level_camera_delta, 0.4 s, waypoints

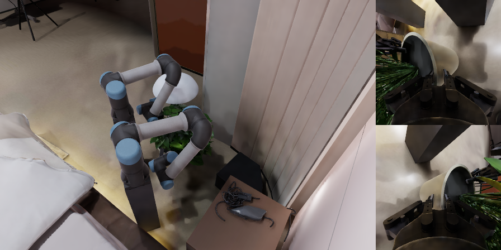R -145 1446 1093, -18 75 64, 13 -62 77, 27. L -191 1452 1313, 27 79 -56, -43 61 66, 21. Camera 1660, 0 72 70, 100 0 0

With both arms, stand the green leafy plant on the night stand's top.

R548436445500501499474 L551435448501501498479
